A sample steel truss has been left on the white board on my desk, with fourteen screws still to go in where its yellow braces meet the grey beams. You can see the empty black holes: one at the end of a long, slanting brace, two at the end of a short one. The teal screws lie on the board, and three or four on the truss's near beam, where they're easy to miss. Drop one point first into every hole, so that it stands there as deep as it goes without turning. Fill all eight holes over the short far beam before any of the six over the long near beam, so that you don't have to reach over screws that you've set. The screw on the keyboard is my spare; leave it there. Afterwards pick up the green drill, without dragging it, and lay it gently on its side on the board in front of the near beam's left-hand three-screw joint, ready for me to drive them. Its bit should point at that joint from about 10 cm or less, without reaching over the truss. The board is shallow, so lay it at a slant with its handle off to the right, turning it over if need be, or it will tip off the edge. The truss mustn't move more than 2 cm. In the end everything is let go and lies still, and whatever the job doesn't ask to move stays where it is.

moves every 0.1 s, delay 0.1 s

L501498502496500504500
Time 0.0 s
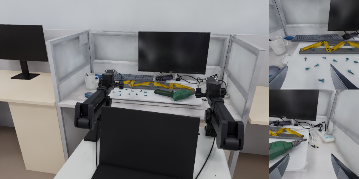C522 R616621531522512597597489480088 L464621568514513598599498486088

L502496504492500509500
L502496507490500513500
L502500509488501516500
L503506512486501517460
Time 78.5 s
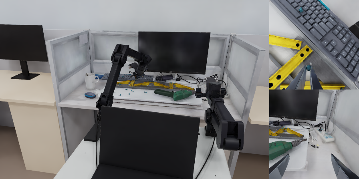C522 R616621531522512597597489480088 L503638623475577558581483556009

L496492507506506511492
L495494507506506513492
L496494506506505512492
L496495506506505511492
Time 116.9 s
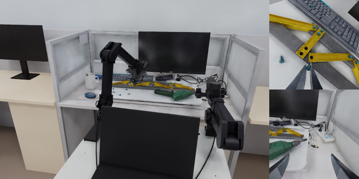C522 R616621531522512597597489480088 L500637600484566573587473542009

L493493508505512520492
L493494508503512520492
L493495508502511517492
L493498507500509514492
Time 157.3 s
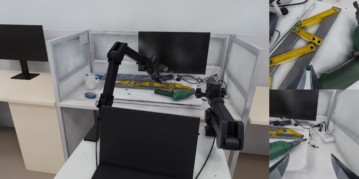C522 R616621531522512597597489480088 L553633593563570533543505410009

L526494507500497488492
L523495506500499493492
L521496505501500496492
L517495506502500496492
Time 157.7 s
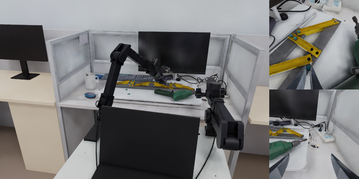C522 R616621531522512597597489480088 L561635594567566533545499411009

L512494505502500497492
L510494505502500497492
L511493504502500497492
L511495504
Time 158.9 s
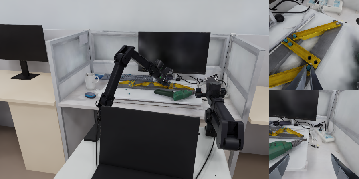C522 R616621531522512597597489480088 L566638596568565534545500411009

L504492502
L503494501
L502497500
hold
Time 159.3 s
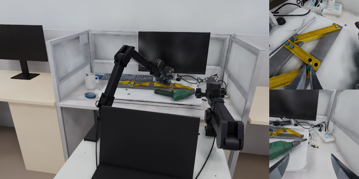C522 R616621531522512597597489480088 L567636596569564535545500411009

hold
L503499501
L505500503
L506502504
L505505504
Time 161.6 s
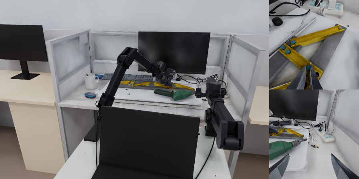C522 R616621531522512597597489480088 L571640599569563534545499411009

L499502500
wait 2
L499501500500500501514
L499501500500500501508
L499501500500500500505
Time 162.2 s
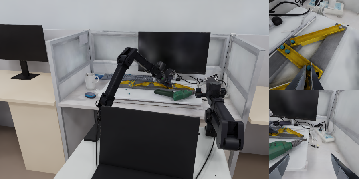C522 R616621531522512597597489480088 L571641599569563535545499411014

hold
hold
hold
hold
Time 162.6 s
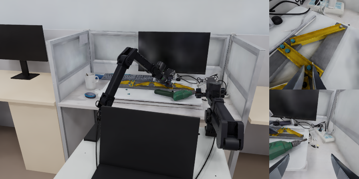C522 R616621531522512597597489480088 L571641599569564535545499411017

L496494499502502505500
L492489498503504510500
L478487494504506516500
L467485491505507519500
L475489494504505513500
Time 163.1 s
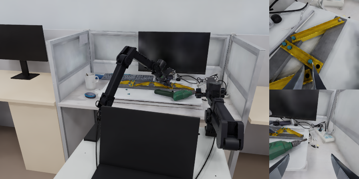C522 R616621531522512597597489480088 L565638596560573532538509408017

L474494494504504511505
L468496491503505511505
L461494488503506513500
L473494493503504509500
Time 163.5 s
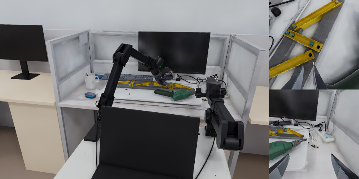C522 R616621531522512597597489480088 L554636594552579531531517406021

L473498493502504509500
L467500490502505511500
L461499487502506513500
L472497492502504509500
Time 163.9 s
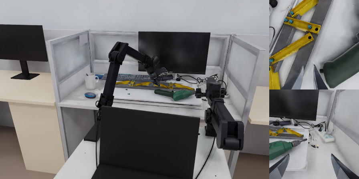C522 R616621531522512597597489480088 L543636590544584531523523405021

L472499492501505510500
L466501490501506512500
L463501488501507513500
L461502489501508515500
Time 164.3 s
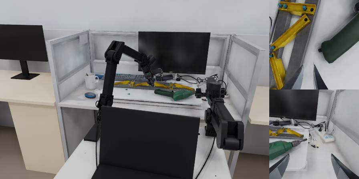C522 R616621531522512597597489480088 L532636587535589529513526404021

L461502488501509516500
L469502489501508513500
L469503490500509514500
L466503490500510517500
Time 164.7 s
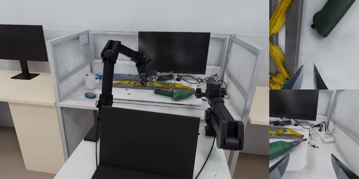C522 R616621531522512597597489480088 L521637584523593527499528404021

L463504488499511520500
L464504488498512520500
L468504489497512520500
L470504490496512520500
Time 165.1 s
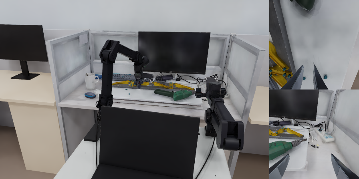C522 R616621531522512597597489480088 L509638581505597524479524405021

L473503491496512520500
L475504492495512520500
L477504492494512520500
L480503492494512518500
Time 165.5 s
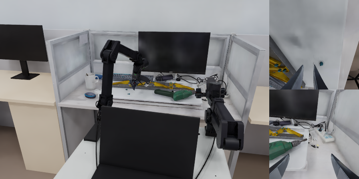C522 R616621531522512597597489480088 L500640578486597520462513409021

L486502493495509513500
L488501495496506510500
L489501495496505509500
L489502495497505509500
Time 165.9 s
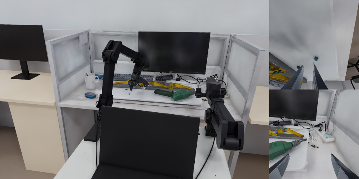C522 R616621531522512597597489480088 L497641577477596518453505412021

L491501496497504507500
L491502496498502504500
L490502496498501503500
L490502496
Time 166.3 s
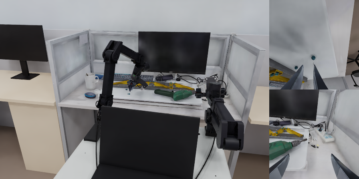C522 R616621531522512597597489480088 L495642576472595516450500413021

L493500498
L495499498
L496498498
L496498498
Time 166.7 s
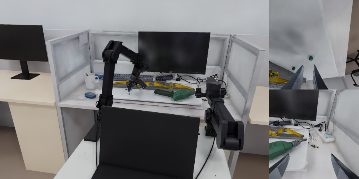C522 R616621531522512597597489480088 L494643576472595516450500414021

L496498498
L496498498
L497499498
L498499499
hold
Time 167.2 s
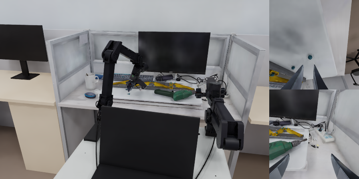C522 R616621531522512597597489480088 L493642575471594516450499414021

hold
hold
hold
L500507500
L499513501
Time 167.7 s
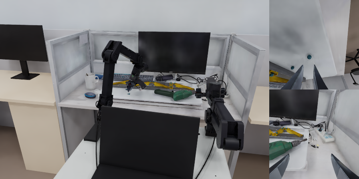C522 R616621531522512597597489480088 L493643575471594516449499414021

L500516501
L501515501
L501512501
L501509501
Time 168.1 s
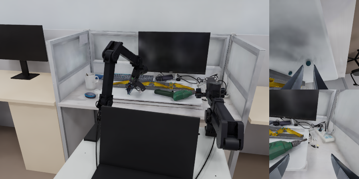C522 R616621531522512597597489480088 L492647575471594516450499414021

L502506501
L501504501
L501503500
L500503500
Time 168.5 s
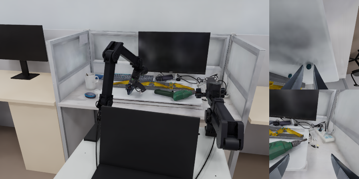C522 R616621531522512597597489480088 L492648575471594516450499414021

L500503500500500500479
L501503500500500500479
L501502500500500500490
L500502500500500500492
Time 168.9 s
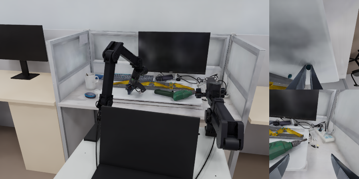C522 R616621531522512597597489480088 L492648575471594516449500414009

L500502500500500500492
L500501500500500500492
L502495500501497495492
L504488501502495490492
L514477503503492484492
L523469505504490481492
L532471506502491482492
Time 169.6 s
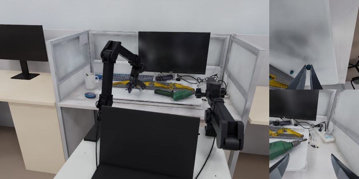C522 R616621531522512597597489480088 L496642577484597518457509410009

L535476505501492485492
L537480505500493487492
L525487502499495491492
L526488503500495490492
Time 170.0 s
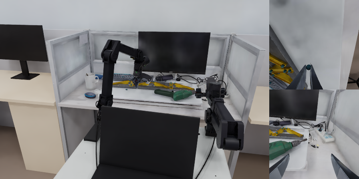C522 R616621531522512597597489480088 L508635580498598518467517407009

L531488504500494489492
L540486506500494486492
L530489505500495489492
L530491505499495489492
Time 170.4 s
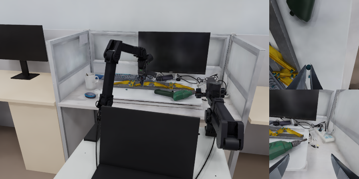C522 R616621531522512597597489480088 L518632581507598518474519405009

L535491507499494487492
L540490507499493485492
L541490508499492484492
L542491508499492482492
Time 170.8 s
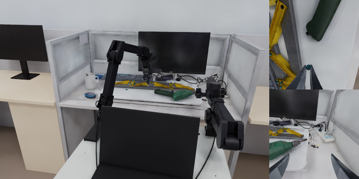C522 R616621531522512597597489480088 L531631584521596518485521403009

L533492507499494485492
L533493507498493484492
L537493508498492481492
L540494508497491478492
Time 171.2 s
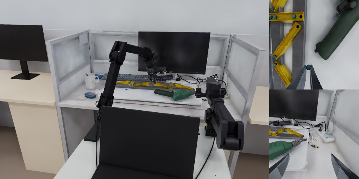C522 R616621531522512597597489480088 L542631587535592518498520402009

L539494507496491478492
L534496507495492478492
L531497506495492478492
L528497506495492477492
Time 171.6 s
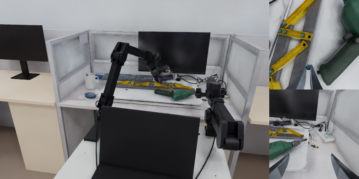C522 R616621531522512597597489480088 L554632589554582518513513402009

L526496507495492477492
L524495507495494480492
L521495506496496483492
L515494504498498489492
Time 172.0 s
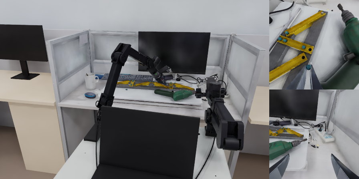C522 R616621531522512597597489480088 L561635591569570518524502403009

L512494502500499493492
L511494502501500496492
L512496501501501497492
L509495501501501497492
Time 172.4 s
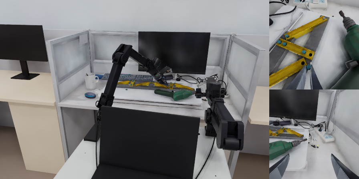C522 R616621531522512597597489480088 L563636592571568518525500403009

L508494502501501497492
L509494503501500497492
L510496502501500497492
L508494501502501497492
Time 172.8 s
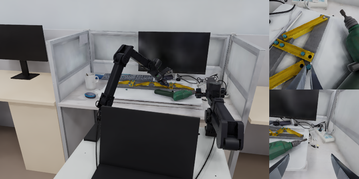C522 R616621531522512597597489480088 L565638592571568517525499403009

L506491502502501497492
L504490502502500497492
L504490502502500497492
L504491501502500497492
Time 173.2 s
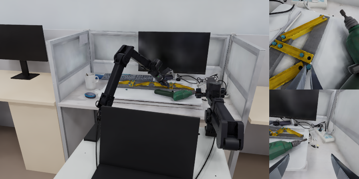C522 R616621531522512597597489480088 L566638592571568518525499403009

L503491501
L503493500
L502493500
L501495500
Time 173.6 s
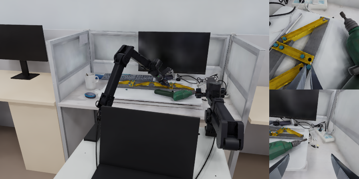C522 R616621531522512597597489480088 L566637592572567518525500403009

L501496500
L501498500
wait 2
L503500501
L506500502
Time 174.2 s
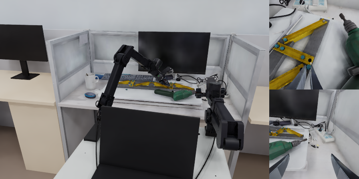C522 R616621531522512597597489480088 L566636592573566519525500403009

L507501503
L506506502
L505508502
L506508502
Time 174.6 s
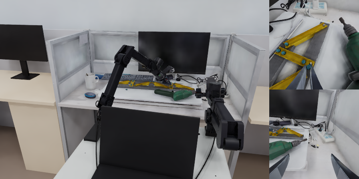C522 R616621531522512597597489480088 L569635593574565519525501403009

L504507501
L501510500
L500512500
L500514501
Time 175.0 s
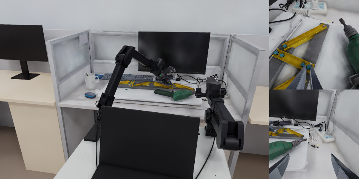C522 R616621531522512597597489480088 L571636594574565519524500403009

L499515501
L499513501
L499513501
L499513501
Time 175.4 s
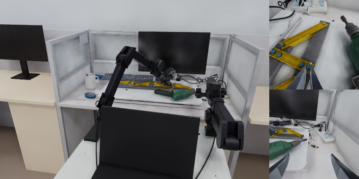C522 R616621531522512597597489480088 L571638594574565519524500403009

L498512501
L498509501
L498507501
L498507501
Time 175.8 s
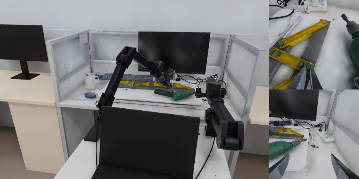C522 R616621531522512597597489480088 L571640593574565518524500403009

L498507501
L498507501
L499506501
L499504501
L499502501
hold
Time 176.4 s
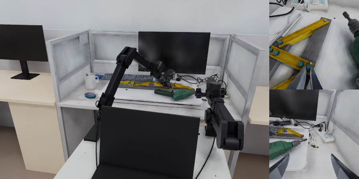C522 R616621531522512597597489480088 L571641594573566519525500403009

L499500500500500501514
L500500500500500501508
L500500500499500501505
hold
hold
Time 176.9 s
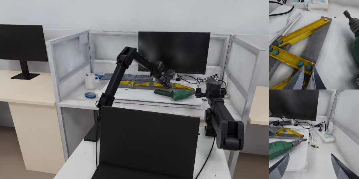C522 R616621531522512597597489480088 L570641594572567518525500403017

hold
hold
L496494500503503504500
L492490500505505508500
L478488501508506514500
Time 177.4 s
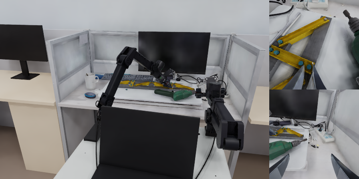C522 R616621531522512597597489480088 L570641594570569518522502403017

L466487501509507517500
L474490501507505511500
L472494501505505509505
L466496500505505510505
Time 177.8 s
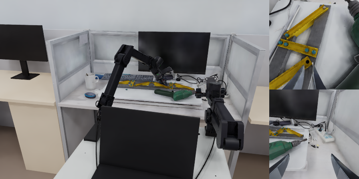C522 R616621531522512597597489480088 L560637595560577519514513402018

L459495499505506512500
L472496500504504508500
L472499499504505509500
L467500498504506510500
